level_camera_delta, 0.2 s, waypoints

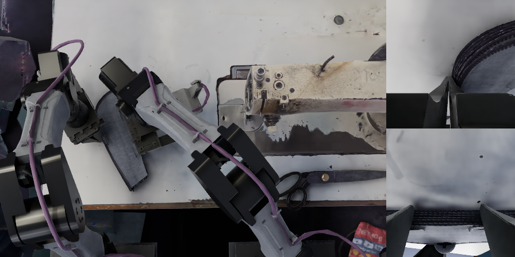R -123 1044 243, 1 100 3, 37 3 -93, 86. L -214 1045 226, 11 99 5, 86 -12 50, 0. Camera 1059, 0 97 23, 100 0 0

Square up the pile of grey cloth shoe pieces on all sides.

R519495502497496501501 L481495492501500498500
